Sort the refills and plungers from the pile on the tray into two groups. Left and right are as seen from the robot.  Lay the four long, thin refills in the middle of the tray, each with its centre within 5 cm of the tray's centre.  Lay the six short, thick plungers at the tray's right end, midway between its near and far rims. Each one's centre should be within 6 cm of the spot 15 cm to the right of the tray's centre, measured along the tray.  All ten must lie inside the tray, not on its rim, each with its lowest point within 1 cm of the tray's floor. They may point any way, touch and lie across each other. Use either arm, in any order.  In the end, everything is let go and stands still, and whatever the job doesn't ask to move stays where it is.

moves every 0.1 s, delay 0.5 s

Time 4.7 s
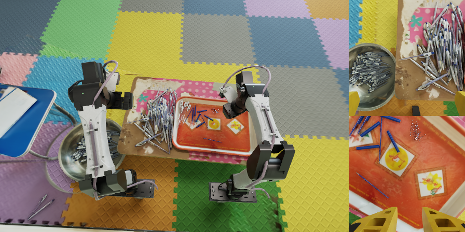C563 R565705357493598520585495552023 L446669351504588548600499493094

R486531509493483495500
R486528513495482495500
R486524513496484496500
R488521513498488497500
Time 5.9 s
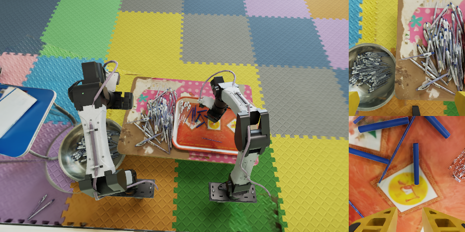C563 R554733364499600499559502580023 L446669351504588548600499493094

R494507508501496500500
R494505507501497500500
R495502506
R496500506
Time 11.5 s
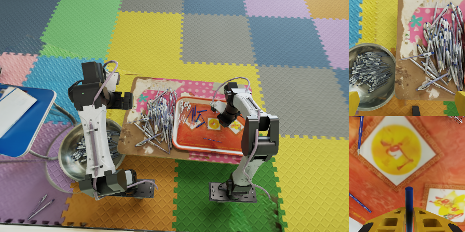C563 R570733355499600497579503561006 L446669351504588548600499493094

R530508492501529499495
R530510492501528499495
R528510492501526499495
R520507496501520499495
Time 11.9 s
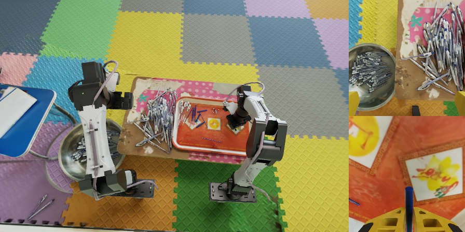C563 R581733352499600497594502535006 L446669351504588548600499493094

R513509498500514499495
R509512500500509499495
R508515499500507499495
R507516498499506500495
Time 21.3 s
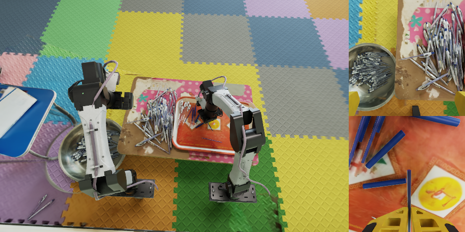C563 R547735360500600497592501540001 L446669351504588548600499494094

hold
hold
R510502499500509500500
R518505498500517500500
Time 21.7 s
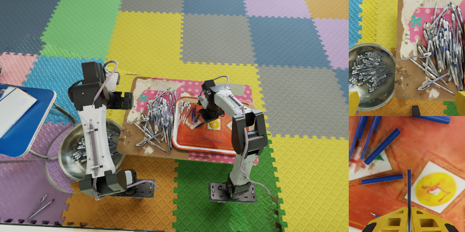C563 R547733360500600499592501539001 L446669351504588548600499494094

R525507498500524500500
R524506500501527500500
R524506500501529500500
R523506500502529500500
R515504501502521500500
R509507501501514500500
R506510502501509500500
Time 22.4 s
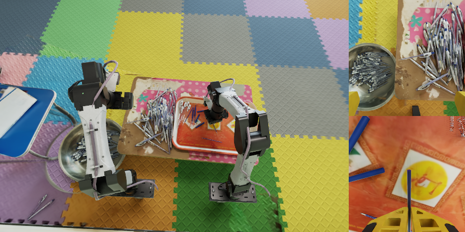C563 R555735359500600497598501522001 L446669351504588548600499494094

R506513501501507500500
R506513500500506500500
R504512500499505500500
R504512501499505500500
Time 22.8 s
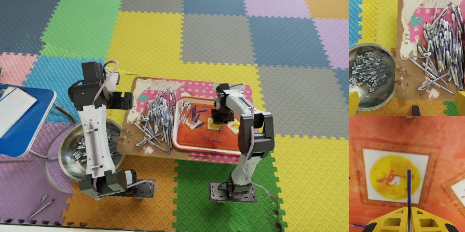C563 R561737358500600498600500499001 L446669351504588548600499494094

R504513501499504500500
R504515499499504500500
R503515498498504500500
R501513498498503500500
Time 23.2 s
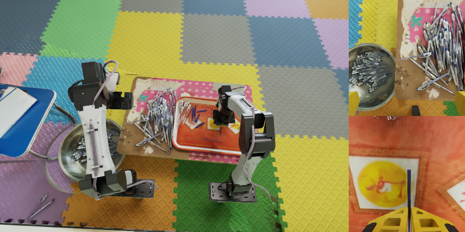C563 R563740358500600499600500494001 L446669351504588548600499494094

R500510500498503500500
R500510500498502500500
R500509500497502500500
R500509499497502500500
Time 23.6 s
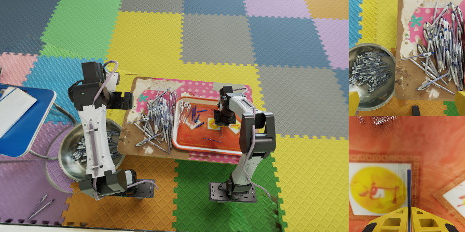C563 R564742358500600501600501492001 L446669351504588548600499494094

R500508500
R500504501
R500501502
R500500503
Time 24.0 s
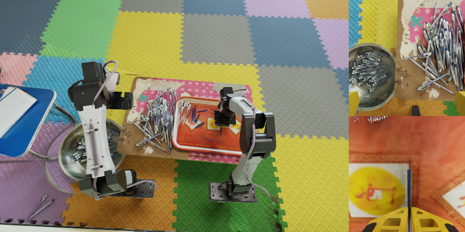C563 R565742358499600501600501491001 L446669351504588548600499494094

R500500503
R500500503
R500500503
hold
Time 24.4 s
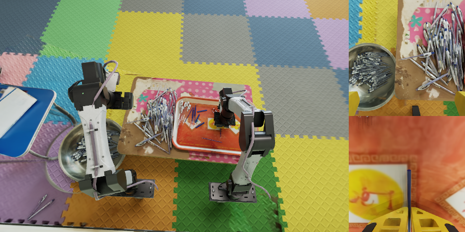C563 R565744357499600498599500489001 L446669351504588548600499494094

hold
hold
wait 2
R500499500501500499514
R500499500501500499511
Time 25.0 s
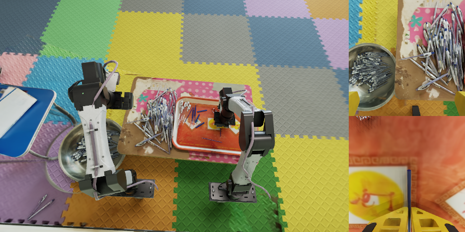C563 R565744358499600498599500489001 L446669351504588548600499494094

R497477503500504499507
R496456504500508499500
R490460515503515499515
R485473523506521499515
R480485521504525499508
R478493518501527499500
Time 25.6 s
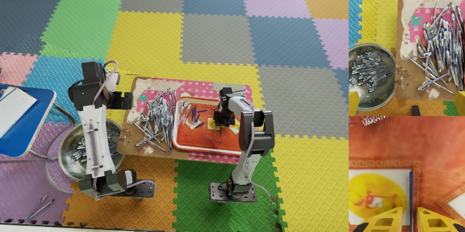C563 R564743358498600497599501488012 L446669351504588548600499494094

R479499516499528499500
R479498516499529499500
R479497517500529499500
R479496517500529499500
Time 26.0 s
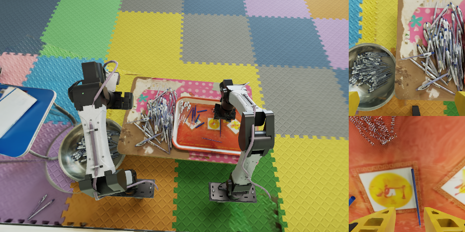C563 R561734365498600500595502470027 L446669351504588548600499494094

R479496517500529499500
R479497517500529499500
R480501512500529499500
R481505507500529499500
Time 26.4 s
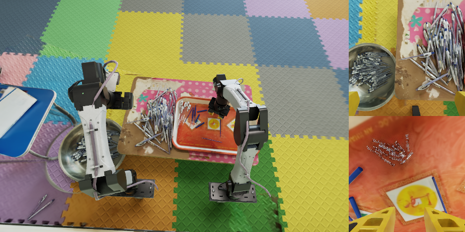C563 R556734371498600499583501444027 L446669351504588548600499494094

R486504501500521499500
R487503501500519499500
R488502502501518499500
R487503503501517499500
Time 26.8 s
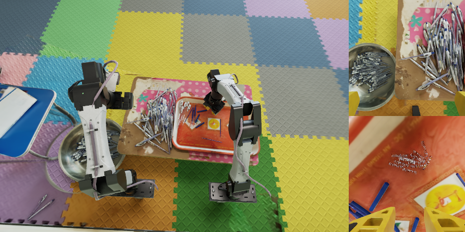C563 R550735378498600499564500423027 L446669351504588548600499494094

R489502502501512499500
R489501502501511499500
R489501503501511499500
R488502503501512499500
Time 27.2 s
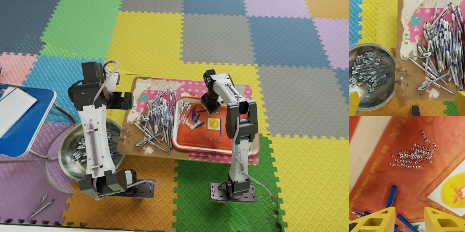C563 R548737378499600498545499411027 L446669351504588548600499494094

R488503503501512499500
R490502501501509499500
R492499501501505499500
R494498500
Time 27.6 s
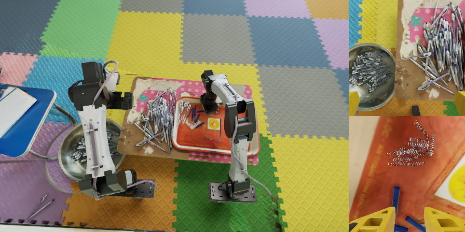C563 R546739379499600498532498405027 L446669351504588548600499494094

R494497500
R494498499
R494498499
R496498499
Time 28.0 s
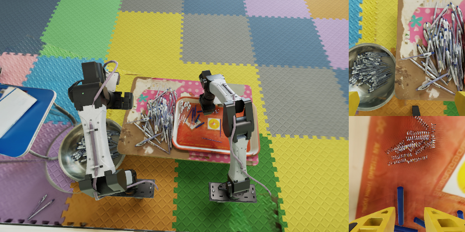C563 R545740380499600498521498402027 L446669351504588548600499494094

R498498500
R501498500
hold
hold
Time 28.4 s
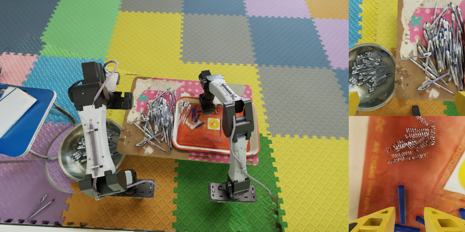C563 R543740380499600498521499402027 L446669351504588548600499494094

hold
hold
R499505501
R498511503500501500500
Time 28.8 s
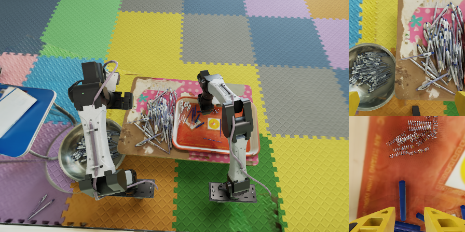C563 R543740380500600499521499402027 L446669351504588548600499494094

R498517503
R498522502
R500522499496500499500
R501521495495500499500
R501515496496500499473
R501513496497500499473
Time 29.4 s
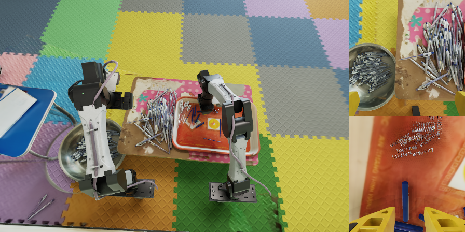C563 R543741381500600500521500402027 L446669351504588548600499494094

R501513494496500499492
R501513494496500499495
R501513494496500499495
R501513494496500499495
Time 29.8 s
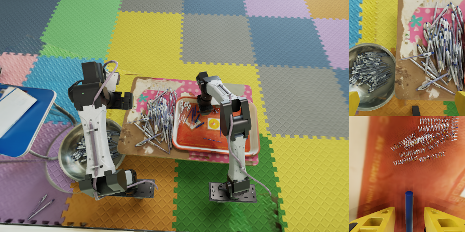C563 R542744382500600500521500402008 L446669351504588548600499494094

R502494491497500500495
R503475488499500500495
R513466480
R521457477503500501495
R519462483504500502495
R514474492504500502495
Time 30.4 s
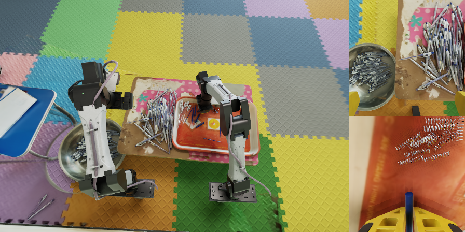C563 R542744382500600499521499402006 L446669351504588548600499494094

R510489496
R507494494
R507492496
R506491497
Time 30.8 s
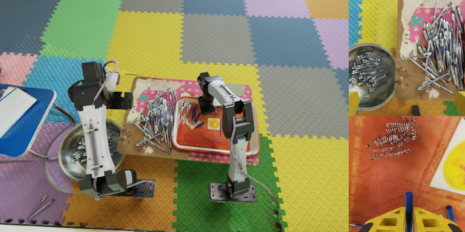C563 R545736375501600497521497402006 L446669351504588548600499494094

R505491499
R502492500
R500496499
hold
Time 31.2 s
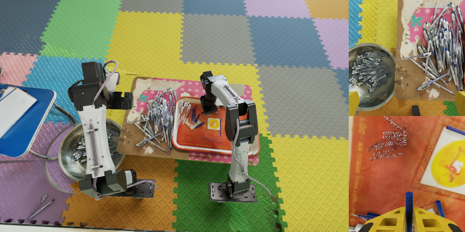C563 R546736374501600497521497402006 L446669351504588548600499494094

hold
hold
hold
hold
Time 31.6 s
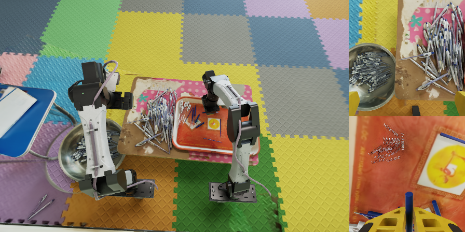C563 R548733374500600499521499402006 L446669351504588548600499494094

R512500498500492500495
R525500496500483500495
R534499496500477500495
R536498498501472500495
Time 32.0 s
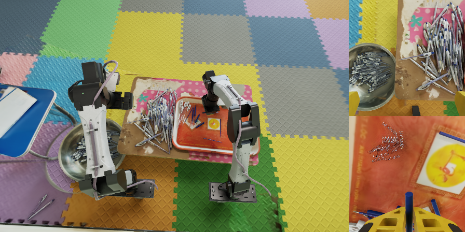C563 R547733374499600499521499402006 L446669351504588548600499494094

R534498497502469500495
R534499496502467500495
R534499496501467500495
R534499497501467499495
R534499497501467499495
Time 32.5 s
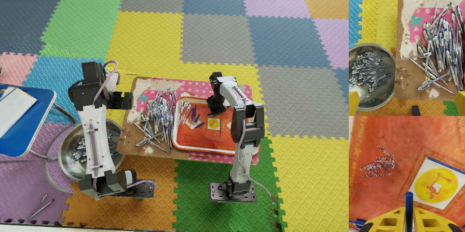C563 R557734372499600497536498407006 L446669351504588548600499494094

R534499497501467499495
R535499497502467499495
R536499497502466499495
R535503496501466499495
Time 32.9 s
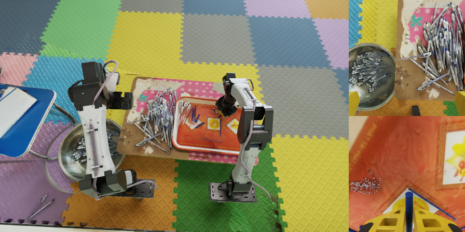C563 R569734369499600497561499421006 L446669351504588548600499494094

R534506497501466499495
R532509496501467499495
R530511496500469499495
R521510497499475499495
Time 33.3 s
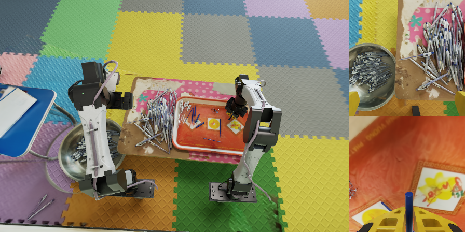C563 R581734367498600498581500442006 L446669351504588548600499494094

R514514499499481499495
R509519499499487499495
R508521498497491500495
R507521496496494500495
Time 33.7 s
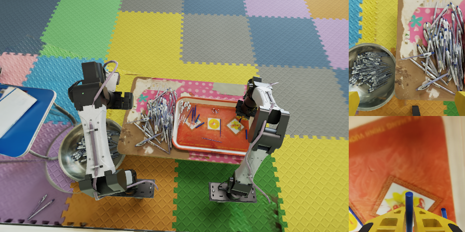C563 R592735366498600500595501468006 L446669351504588548600499494094

R506522498496495500495
R505523497496496500495
R504523496496496500495
R504522496496497500495
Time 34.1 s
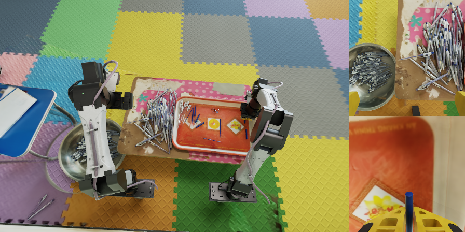C563 R596737366499600502598501482006 L446669351504588548600499494094

R504521496496497501495
R503519496496498501495
R502517496496499501495
R500515498496499500495
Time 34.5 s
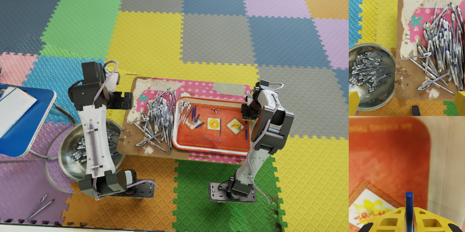C563 R598739366499600503599501486006 L446669351504588548600499494094

R500515498496499500495
R500515498496499500495
R500515498496499501495
R499511498497500500495
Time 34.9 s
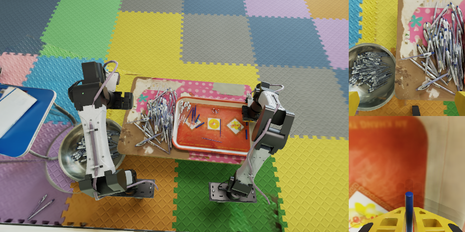C563 R599741365499600502599501488006 L446669351504588548600499494094

R500505500
hold
hold
R500500501500500500514
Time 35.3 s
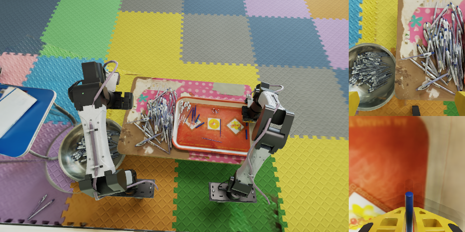C563 R599743365499600500599501489006 L446669351504588548600499494094

R500500501500500500507
R497478501500504499500
R493457500500507499500
R481458504502513498507
R469465512508517497507
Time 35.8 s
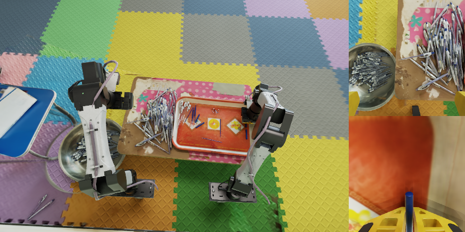C563 R599744364498600499599502489008 L446669351504588548600499494094

R463475510507517497500
R459483502505520499500
R458488497503522499500
R461488497503521499500
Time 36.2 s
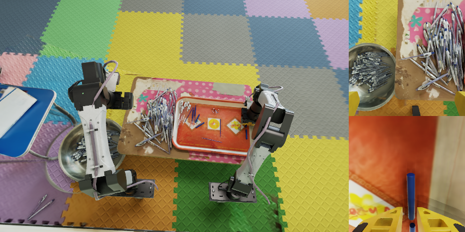C563 R597740361497600493599502484015 L446669351504588548600499494094

R459487499504522499500
R458487499504523499500
R461488498504522500500
R460488498504523500500
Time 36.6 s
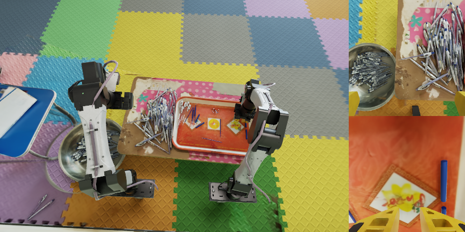C563 R585737362499600495595500470019 L446669351504588548600499494094

R458488497504524500500
R460488498504522500500
R459488498504522500500
R460488498504523500500
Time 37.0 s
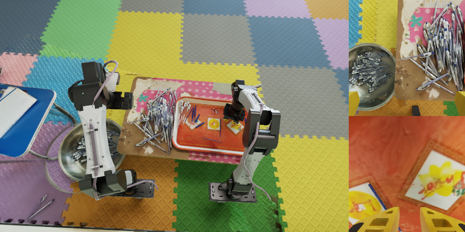C563 R572736361499600495589498454019 L446669351504588548600499494094

R460488498504521501500
R473488499504517501500
R479493501504515501500
R481496503504513501500
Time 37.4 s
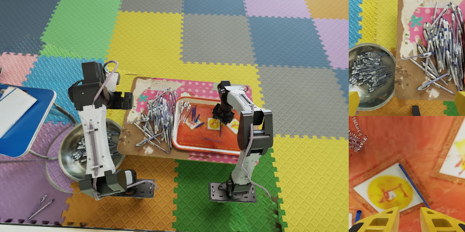C563 R560736360500600495578497438019 L446669351504588548600499494094

R479499502504511501500
R482501500502510501500
R485503498501508501500
R487505497500507500500
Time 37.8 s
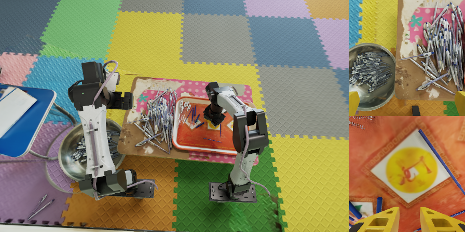C563 R551736359501600495568496426019 L446669351504588548600499494094

R487506496499506500500
R488507496499506500500
R489507497499506500500
R490505497499505500500
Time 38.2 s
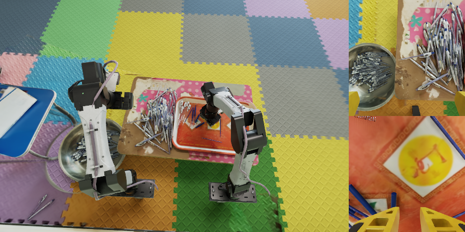C563 R546737360500600499561500421019 L446669351504588548600499494094

R492504496499503500500
R494502497
R495501497
R495501497
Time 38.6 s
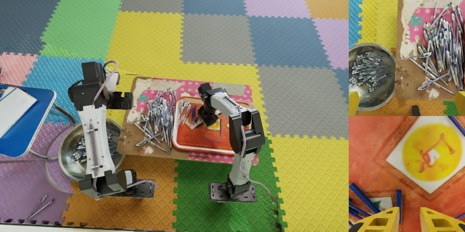C563 R543738360500600500557500418019 L446669351504588548600499494094

R495501497
R496501497
R498501498
hold
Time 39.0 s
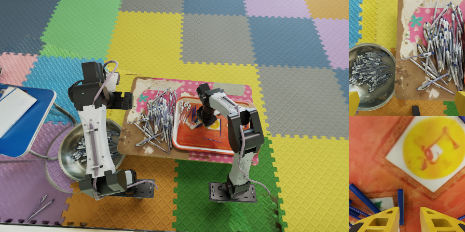C563 R542739360500600499555499416019 L446669351504588548600499494094

hold
hold
R497506503501501501500
R495512506
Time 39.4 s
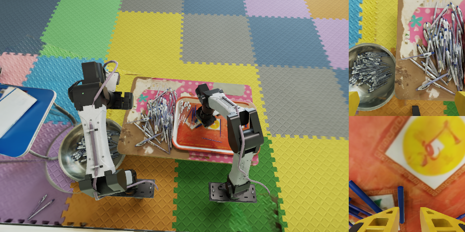C563 R541739360500600499555499416019 L446669351504588548600499494094

R496517505
R498518503498501500500
R500516501497501499500
R500514499497501499500
R500512499498501499481
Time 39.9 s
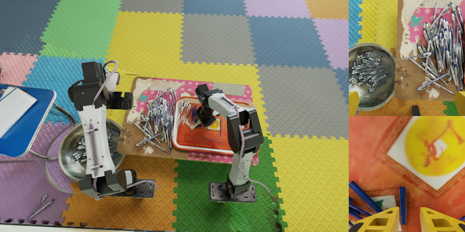C563 R541741361499600501554501416019 L446669351504588548600499494094

R501511499497501499481
R502512497497500499495
R502512497497500499495
R502511497497500499495
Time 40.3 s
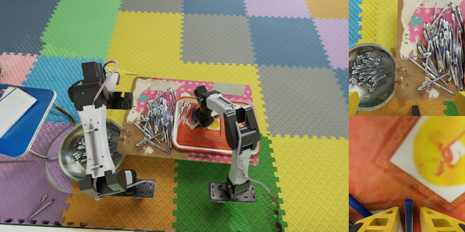C563 R540744362500600499553500415019 L446669351504588548600499494094

R503493493498500499495
R504474489500500500495
R512465490
R517457497504500501495
R514465504506500502495
R510476508505500502495
R506484508504499501495
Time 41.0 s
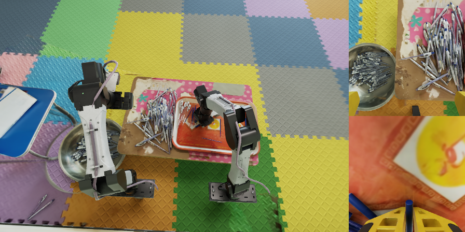C563 R541744360500600497553497415006 L446669351504588548600499494094

R504485507504499501495
R504485509505500501495
R504485509505500501495
R503486508505500501495
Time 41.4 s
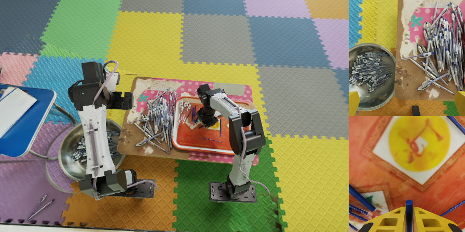C563 R543737357500600497553497415006 L446669351504588548600499494094

R501488507504500501495
R501493504
R501498502
hold
